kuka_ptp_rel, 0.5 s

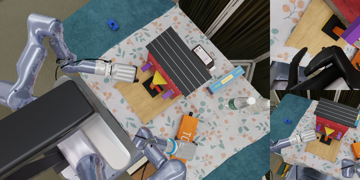R joints 67 -94 15 -96 37 100 -15, 387 -305 64, 49 31 -82, 54 -84 1, 76, tips -36 49 130, -36 140 138, -33 84 80, -50 84 71, -68 90 65. L joints -59 -79 16 -104 71 74 46, 368 105 118, -2 -36 -93, 58 -77 28, 35, tips 47 62 130, 50 119 136, 39 83 80, 54 85 69, 70 91 59. Camera 247 -77 1108, 10 12 -99, 78 -62 0

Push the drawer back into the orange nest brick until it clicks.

R: PTP_REL {A1 -1.18, A2 -4.25, A3 -1.52, A4 6.01, A5 -2.00, A6 -2.00, A7 -0.09}
R: GRIP(29.9)
L: PTP_REL {A1 -1.72, A2 0.04, A3 3.16, A4 2.22, A5 6.76, A6 2.77, A7 12.79}
L: GRIP(42.3)
